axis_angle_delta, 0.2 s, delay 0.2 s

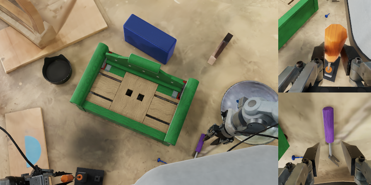R 171 -236 73, -15 37 -92, -57 -79 -23, 35. L 136 277 272, 0 -76 -65, -100 0 0, 22. Camera 109 56 1221, 26 -5 -96, -20 -98 0

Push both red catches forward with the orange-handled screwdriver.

right position: 0.0 0.0 0.0; gripper: 3.4
left position: 0.0 -0.1 -1.2; rotation: 0.06 1.00 0.03 0.1; gripper: 0.8
